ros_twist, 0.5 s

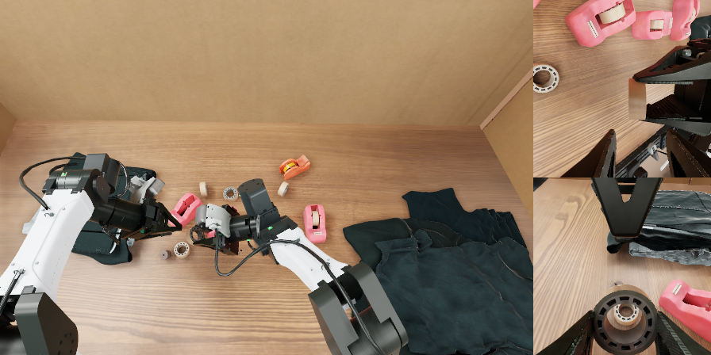R 336 97 139, -1 91 -41, 100 0 0, 42. L 335 151 181, 0 -70 -71, 2 -71 70, 37. Camera 68 -48 889, 49 -1 -87, 0 -100 2

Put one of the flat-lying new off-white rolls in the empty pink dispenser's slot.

right_twist: {linear: {x: 0.001, y: 0.000, z: 0.000}, angular: {x: 0.00, y: -0.01, z: 0.00}}
right_gripper: {position: 0.036}
left_twist: {linear: {x: 0.003, y: -0.033, z: -0.033}, angular: {x: 0.00, y: 0.00, z: 0.00}}
left_gripper: {position: 0.036}
